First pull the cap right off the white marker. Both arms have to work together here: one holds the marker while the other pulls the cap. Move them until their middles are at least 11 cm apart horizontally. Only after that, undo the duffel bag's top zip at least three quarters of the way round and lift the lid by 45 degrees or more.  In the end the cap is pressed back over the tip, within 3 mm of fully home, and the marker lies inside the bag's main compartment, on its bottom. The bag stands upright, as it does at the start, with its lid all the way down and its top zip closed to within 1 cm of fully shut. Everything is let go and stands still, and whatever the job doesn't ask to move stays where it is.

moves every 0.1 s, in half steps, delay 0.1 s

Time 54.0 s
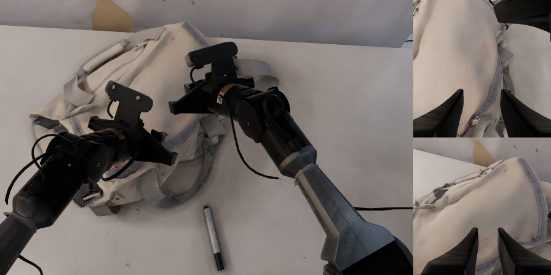C566 R491673350453567557586519548027 L468678329530580551590494457038

R511502449495476478500 L433480522478482495495
R495506450497472486500 L436500530480482495489
R479508453499468492500 L438518536482482495489
R471512456502466494500 L442526540486482495494
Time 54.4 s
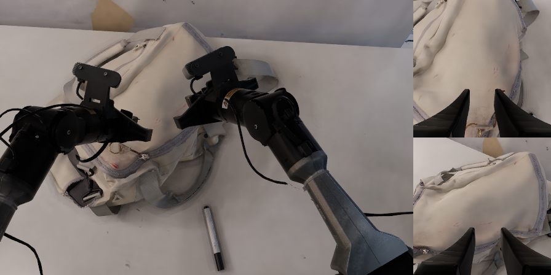C566 R491672344452571551580512558030 L458676334527584546594488468026

R463512458502466496507 L447534544490484497487
R459512459502466496507 L451538547492484497488
R455512459500468496500 L453542551494486496494
R462512464498474496500 L467532540498490496500
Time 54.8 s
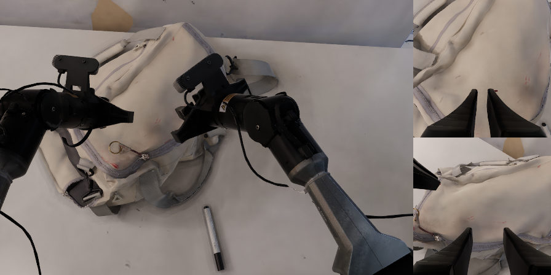C566 R487672339445570544569509572036 L448682341523587543597485479012

R462514466500474498500 L467532542500488496488
R458516467500472498500 L461532551500486496488
R454516465500468496500 L454538559500484496500
R462518468498474496500 L465530546500488496500
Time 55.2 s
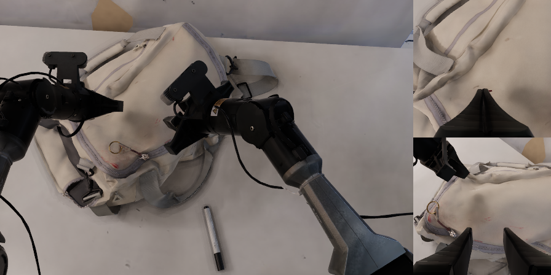C566 R481672334439570537558507581036 L441689348520588542598484487000

R453518461500466496508 L484514527502494498500
R441518452502458496508 L497500512
R435516448502454496507 L503494508
R439518448502456496500 L504494506
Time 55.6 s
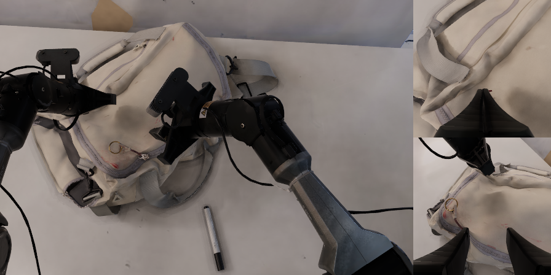C566 R474672329434570527542505591044 L437692352519589542598484491000

R449518455500464496500 L504494506
R466516468498476498500 L504494506
R472514474498480498500 L504494506
R476514475498482498500 L504496504
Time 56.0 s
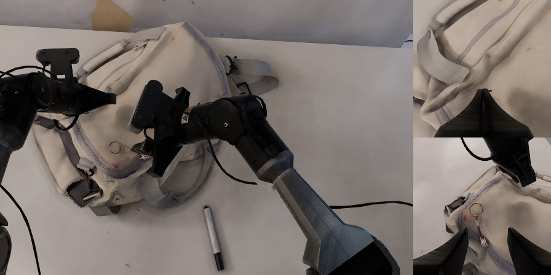C566 R466673324431570516525502597047 L437692352519589542598483491000

R474514476498482498500 L504496502
R476514475498482496500 L502498502
R476514475498484496500
R478516475498484498500
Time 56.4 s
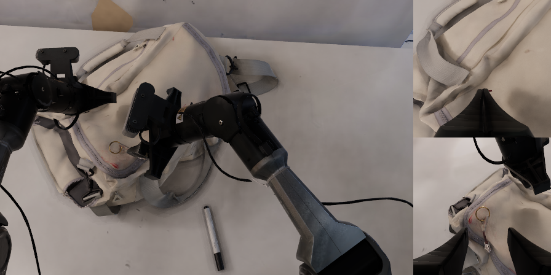C566 R464673322430570512518501598047 L437692353519588543598483492000

R480516477498486498500
R481516479498486498500
R485514483496490498500
R491512487496494498500
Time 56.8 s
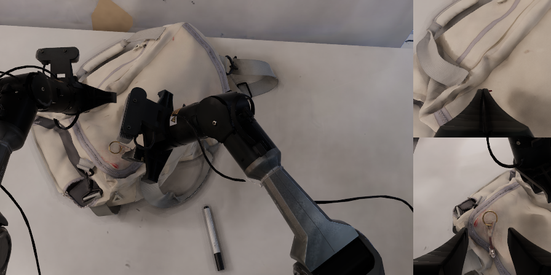C566 R461674320429570508512500599047 L437692353519588543598483492000

R493512486496496498500
R493512488496496498500
R493512488496496498500
R493512488496496498500
R493512488496496498500
R493514488496496498500
R495514488496496498500
R495514488494496498500
R493514488494498498500
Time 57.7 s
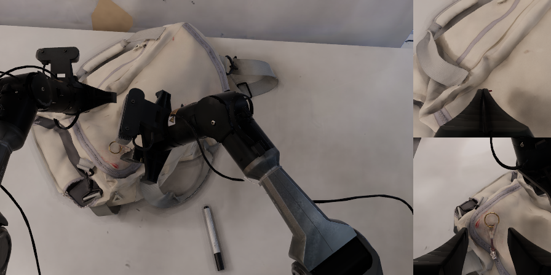C566 R461673320429570508510500599047 L437692353519588543598483491000

R493514488494498496500
R493514490496498498500
R495514490496498498500
R495516490496498496500
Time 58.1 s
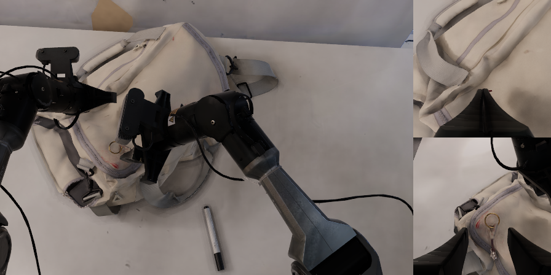C566 R461673320429570507510500599047 L437692353519588543598483491000

R495516490494498496500
R495514490494498498500
R497514490
R495516490
R495516490496498496500
R495516488494498496500
R495516488494498498500
R495514490
R495514490
R495514490
R482534495
R470548502496500500500
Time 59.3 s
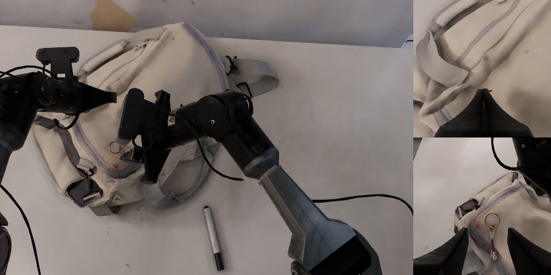C566 R461674320429570507510500600047 L437692353519588543598483491000

R470548506
R468540506498502504500
R472532506
R474526506
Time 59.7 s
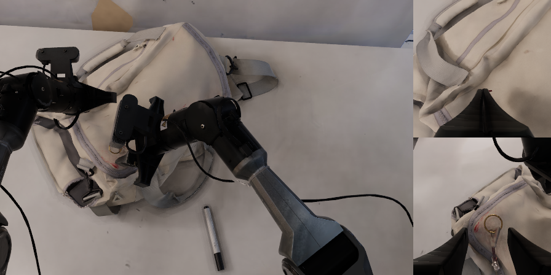C566 R457680320429570506510502599047 L437692353519588543598483491000

R478526505500500504500
R482520505
R482518503
R482520501
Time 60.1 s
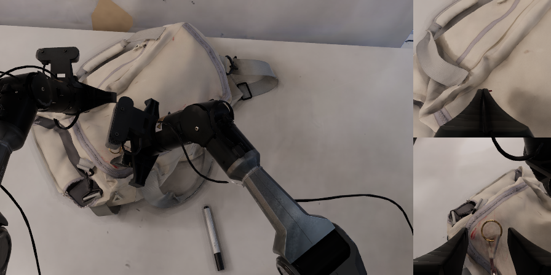C566 R454684322428569507511502599047 L437692353519588543598483491000

R482518501
R482514499
R486510499500500500460
R490506499500502500460
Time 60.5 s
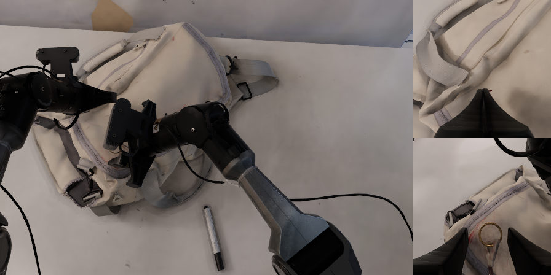C566 R452686322428569506510502599039 L437692353519588543598483491000

R494506500500502500469
R496506500500502500478
R496506500500502500478
R496506498498500500478
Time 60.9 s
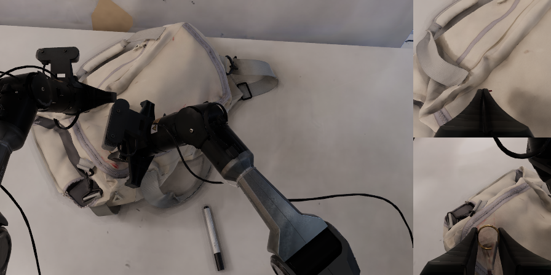C566 R452686322427569507510501599023 L437692353519588543598483491000

R496506498
R496506498
R496506496
R496504494
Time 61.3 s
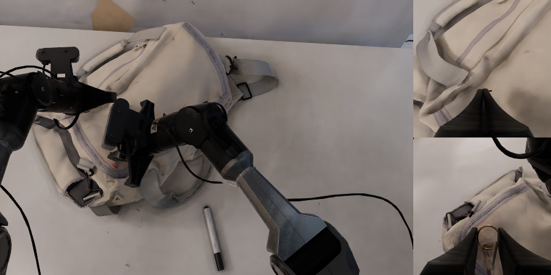C566 R452686322427568507510501599023 L437692353519588543598483491000

R495504492
R495504492
R496504494
R498504494
R496504494
R495504492
R495504492
R496504494
R498504494
R498504494
R496504494
R495504492
R495504492
R498504494
R498504494
R495504492
R495504492
R495504492
R498504494
R498504494
R498504494
R498504494
R498504494
R498504496 L502530502
R498504496 L500562504
R498504496 L500590500
R498504494 L499606492
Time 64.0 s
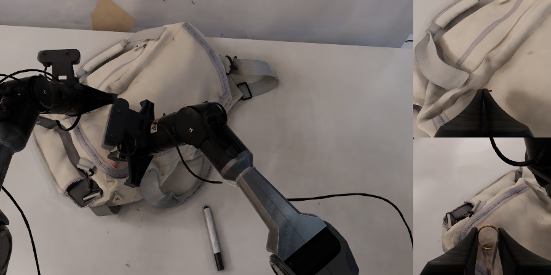C566 R452686322427568507510501599023 L437698354519587545598483492000

R498504494 L498606476
R498504496 L498604466
R511492487498506498490 L498582464
R525480480498512498490 L497576460488500501500
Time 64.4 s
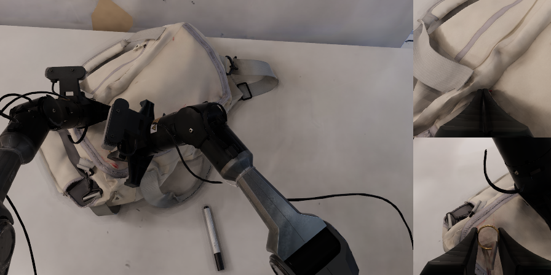C566 R452686322428569507511502599023 L437706354520583552598482491000

R543472479498518498490 L499572460480502501500
R553466487500522498490 L497570460478502501500
R564470498502524496490 L497570460478502501500
R575472511502528496490 L497570460478502501500
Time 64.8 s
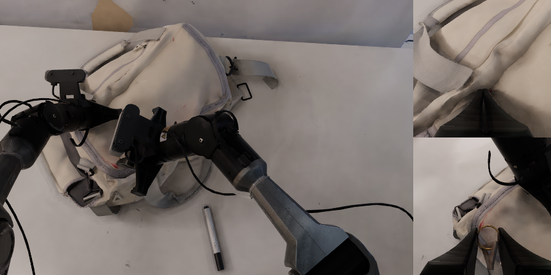C566 R458683318430571511519503598023 L437706354520582553598482491000

R580486525502530496490 L499570460476502502500
R580498533502532498490 L499570460476502502500
R573514541502534498490 L497570460476502502500
R569526546502536498490 L497568460476502502500
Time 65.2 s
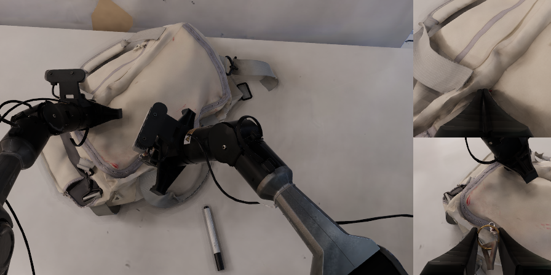C566 R471685321436574521535504594023 L437706354520582553598482491000

R565534550504538498490 L499568460476502502500
R563542550502540496490 L499568460476502502500
R564540556502544496490 L498566462476502502500
R566534562500546498490 L498566462476502502500
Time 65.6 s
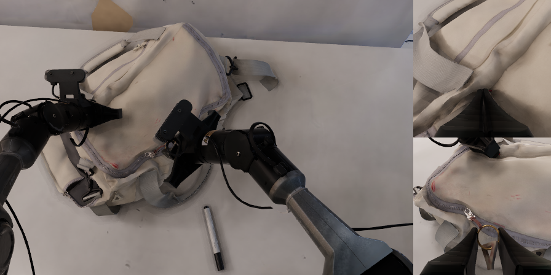C566 R479690327442575532551503586023 L437706354520582553598482491000

R568526568500546500490 L498566462478502501500
R571522574498548500490 L498564464478502501500
R567530574494548504490 L498564464478502501500
R563534574491548511490 L500564462476502502500
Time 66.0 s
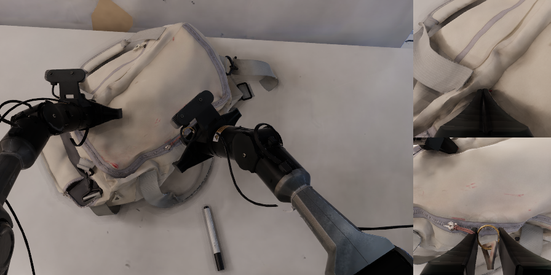C566 R489695337452576545573505568023 L437706354520582553598482491000

R557532576491546517490 L500562464478502501500
R553530577489546521490 L500562464478502501500
R549528579490546525490 L498562464478502501500
R547530577488546525490 L498560464478502501500
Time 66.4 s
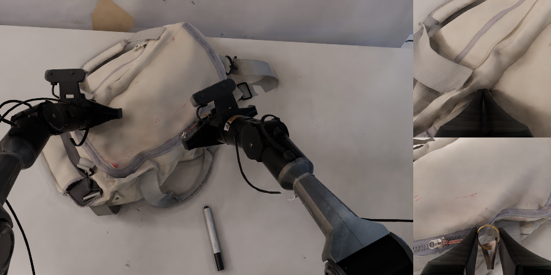C566 R496699348456574551586517548023 L437706355520582553598482491000

R545530573486546527490 L498560464478502501500
R542528567486546527490 L498560466478502501500
R548526553484544527490 L498560466478502501500
R555524541484544527490 L500558466478502501500
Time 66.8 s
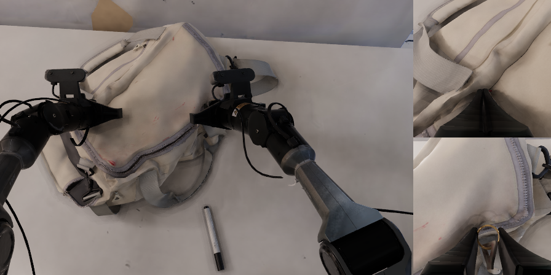C566 R500703356458573555591531528023 L437706355520582553598482491000

R565520540486546525490 L500558466478502501500
R573516543486546525490 L498560466478502501500
R574510561490546527490 L498560466478502501500
R573502577494546526490 L498558466478502503500
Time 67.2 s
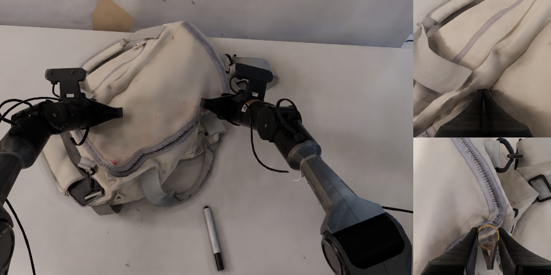C566 R507706361461573557588548500023 L437705355520582553598482491000

R554488589498542526490 L498558466478502503500
R538480592500536526490 L498556466478502501500
R509474582506526528490 L498556466478504501500
R489472573510520529490 L498556466478504501500
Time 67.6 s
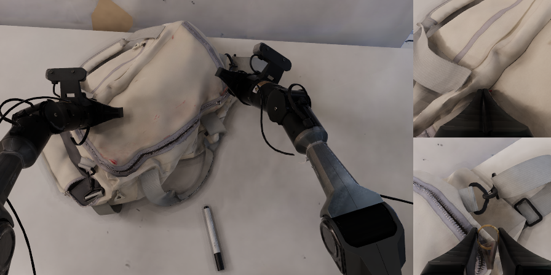C566 R512704374462567564579560483023 L437705355519582553598482491000

R478470566512518533490 L498556466478502501500
R474466564510518535490 L498554466478502501500
R476462566516516537490 L499520480480502501500
R480460567523516539490 L500488496480502501500
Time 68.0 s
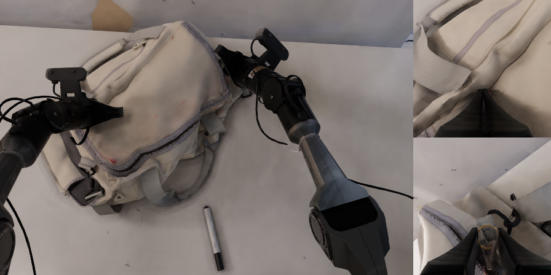C566 R508700385458557571565573480023 L437705355520583552598482491000

R489474545518510527490 L499456490480490497500
R498484526511506515490 L499428484484476493500
R503490512504504506490 L499410480487466489500
R505490508 L501394480491464489500
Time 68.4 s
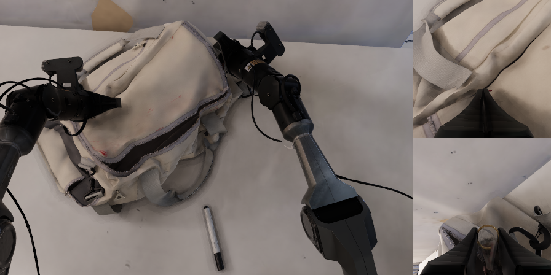C566 R505697392455546577553583482023 L437699354518587545598480500000

R506494506 L512404463493466488514
R506498504 L520418445493468488506
R506500504 L535444416493472490505
R506500504 L545464393491476491500
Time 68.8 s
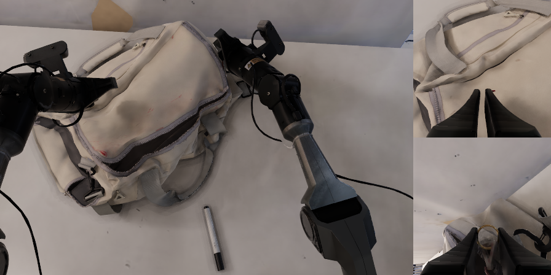C566 R505696392455544577551584482023 L440682348516587547594472520005

R506500504 L552478380491478491508
R506502502 L550482377491478491506
R506502502 L550484381493476490509
R506502502 L549486383495476490507
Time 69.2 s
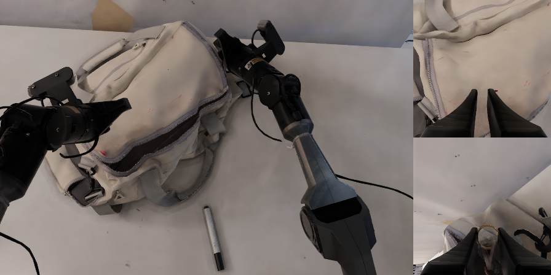C566 R505696392455544577551584482023 L449678331516587546590468531014

R506500504 L548500399494478494508
R506500504 L546512413494482496505
R506498504 L545526427494484498507
R506500502 L544532433494484500505
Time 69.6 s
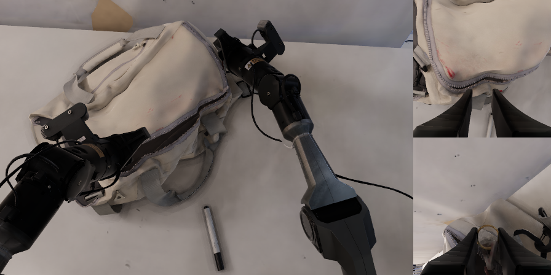C566 R505696392455544577551584482023 L459677315515588546584464540024

R504502502 L544532437496486500507
R506502502 L546530441498486500505
R506502502 L546530441498486500508
R506502502 L546530443498486500506
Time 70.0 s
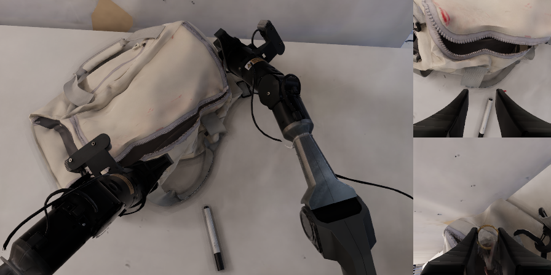C566 R505696392455544577551584482023 L468682305513589544581465547033

R506502502 L555540444496492506506
R506500504 L563552446493500514500
R506498504 L574574443492512529500
R506498504 L584584442492520537500
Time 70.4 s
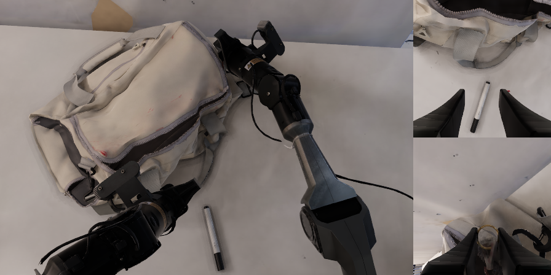C566 R505697392455545577551584482023 L480688295510590542581468549040

R506498504 L586588436497526542500
R504498502 L582590431499528542500
R504500502 L571590423503530544500
R506500502 L565590420507530542500
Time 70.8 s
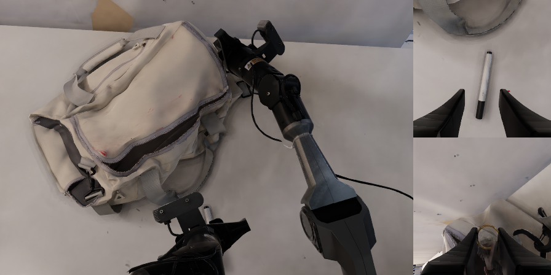C566 R505696392455544577551584482023 L497703284499592538593487534040

R506500502 L537558448506518530500
R506500504 L509526477505508518500
R506496504 L492504501505500510500
R504496504 L488498507504498506500
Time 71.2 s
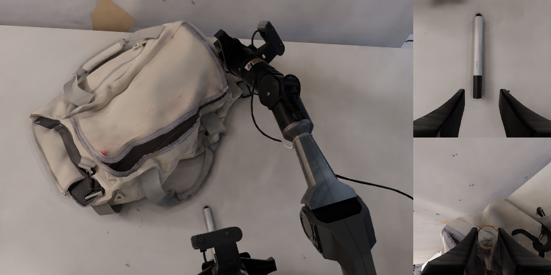C566 R505697392455545577552584482023 L505713275492592539597499523040

R504498502 L487498509504498506500
R506498502 L487500509504498506500
R506500502 L487500509504498506500
R506500502 L486500507504496506500
R506500502 L486500507504496506500
R506500502 L486500507504496506500
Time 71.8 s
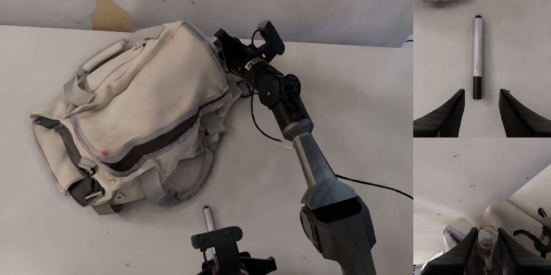C566 R505696392455544577551584482023 L505712275492591540597499523040

R506500502 L486500507504498506500
R506500502 L486500507504498506500
R506500502 L486500507502498506500
R504498502 L486500507502498506500
R504496504 L486502507502498506500
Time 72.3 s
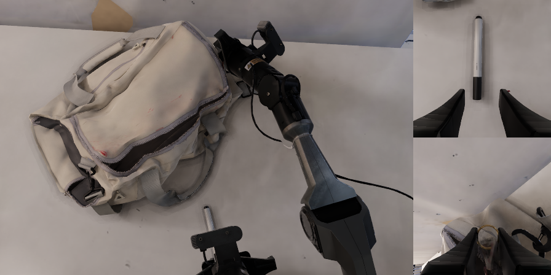C566 R505697392455545577552584482023 L505712275492591540597499523040

R506496504 L486500505502498506500
R504496502 L488500505502498506500
R504500502 L488500505502498506500
R506500502 L486502505502498506500
R506500502 L486502505502498506500
R506498502 L486502505503498508500
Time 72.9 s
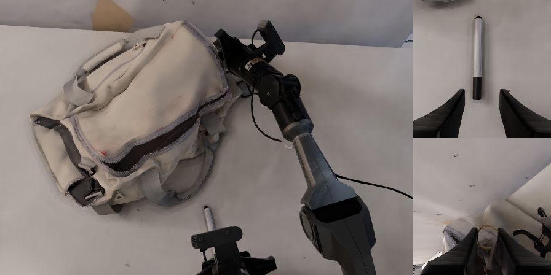C566 R505697392455545577551584482023 L505712275492591540597499523040

R506498504 L486500505502498506500
R506496504 L486500507502498506500
R504496502 L486502507502498506500
R506496502 L486502505502498506500
R506496502 L486500505502498506500
R506496504 L486500505502498506500
R504496504 L486502505502498506500
R506496504 L486502505502498506500
R506498502 L486500505502498506500
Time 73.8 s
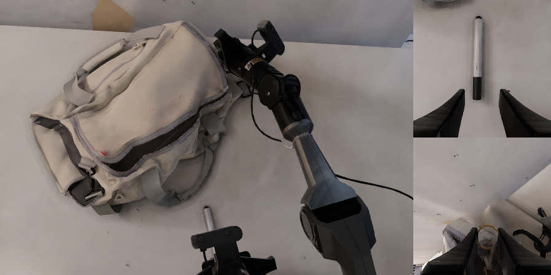C566 R505696392455544577551584482023 L505712275492591540597499523040

R506500502 L486502505502498506500
R506500502 L486502505502498506500
R506498502 L486502505502498506500
R506498502 L486502505502498506500
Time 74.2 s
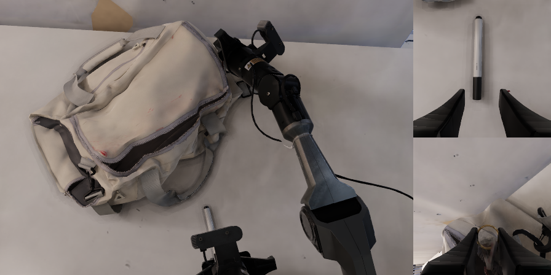C566 R505697392455545577551584482023 L505712275492591540597499523040

R506498502 L484526507488500503500
R506496504 L484550505472502500500
R506496504 L486568503464504496500
R506494504 L492572499460506495500
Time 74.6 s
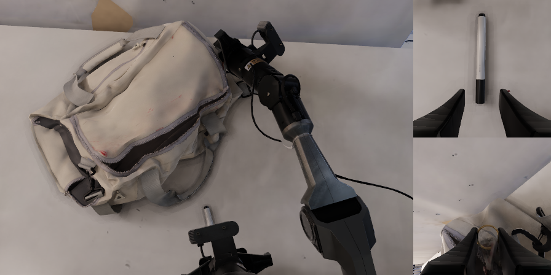C566 R505697392455545577552584482023 L502717276492595530597501524040

R504496504 L496560496474504496500
R504496504 L498546498486504497500
R506496502 L498528498
R506500502 L500516498
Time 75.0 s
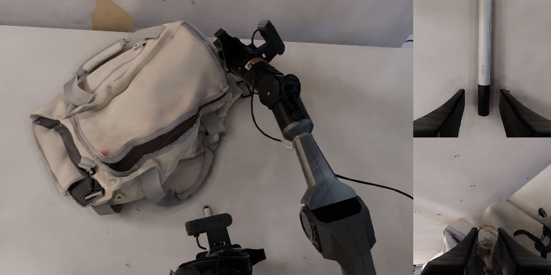C566 R505696392455544577551584482023 L502725276494598520598501522040

R506502502 L500510498498502500460
R506498502 L498508498498500500460
R506498502 L498506496498500500475
R506498502 L498506496498500500487
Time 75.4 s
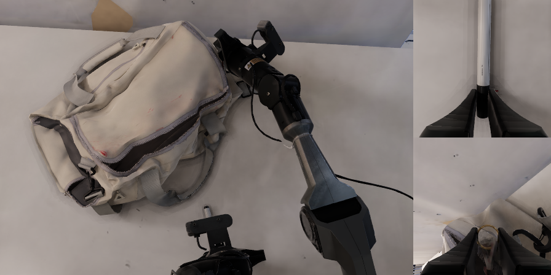C566 R505697392455545577552584482023 L502725276494598520598501521013

R506498504 L498506498498500500487
R506496504 L496506498500500500487
R506496504 L496506498
R506496504 L498506498
R506496504 L498468494
R506496504 L497432490
R504496502 L502408506502494494490
R504496502 L507398520505486486490
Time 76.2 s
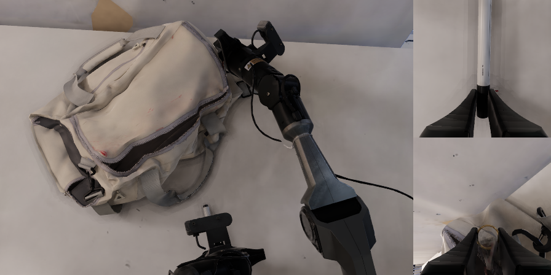C566 R505697392455545577552584482023 L502721276494598520597501522013

R504496502 L509412542509478479490
R504498502 L506426558510470475490
R504498502 L502432568512464471490
R504496502 L501432572514464469490
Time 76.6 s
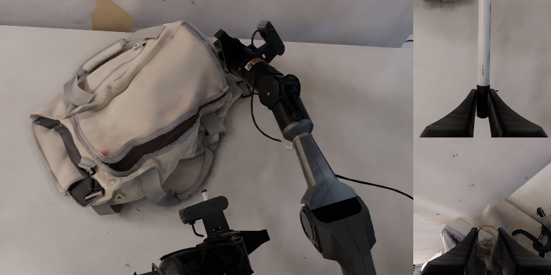C566 R505697392455545577552584482023 L503708282501597523594491533013

R504498502 L499428574518464467490
R504498502 L501424576518464465490
R504496502 L497420576518466465490
R504498502 L495418576520466465490
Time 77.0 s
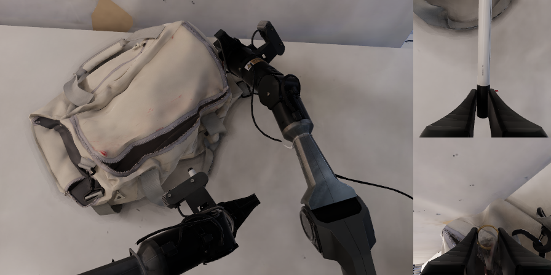C566 R505697392455545577552584482023 L502699294510594532582474551013

R504498502 L497440552514478475490
R504498502 L502462528509488485490
R504496502 L503478512505496492490
R504496502 L504482506506500494490
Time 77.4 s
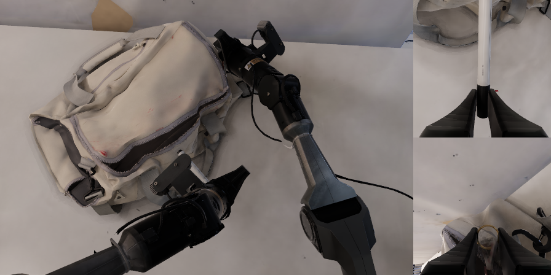C566 R505697392455545577552584482023 L501692301516591538572463559013

R504498502 L504484506506500496490
R504498502 L504484504504500496490
R504496502 L502486504
R504496502 L502486504
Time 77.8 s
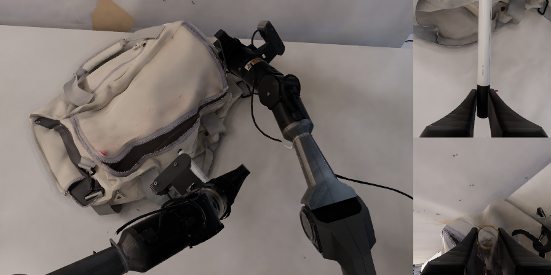C566 R505697392455545577552583482023 L502691302516591539571462559013

R504496502 L504486504
R504496502 L504486504
R504498502 L504486504
R504498502 L504488502
R504498502 L504488502
R504498502 L502488502
R504498502 L502488504
R502496502 L502488504
R502496502 L502488502
L502490502
L502490502
L502490502
L502490502
L502490502
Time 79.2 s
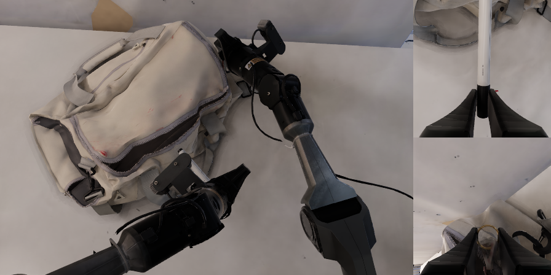C566 R506696392455544578552583483023 L502691302516590539571462559013

L504490502
L502494500
L502496502
hold
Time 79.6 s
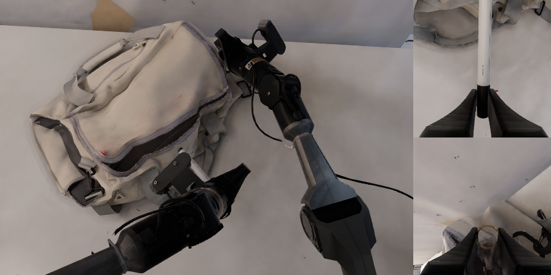C566 R506696393455544578552583482023 L502690302517590540571461558013

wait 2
L481496523
L461496545
L446496560
L440500562
L437490552504504502490
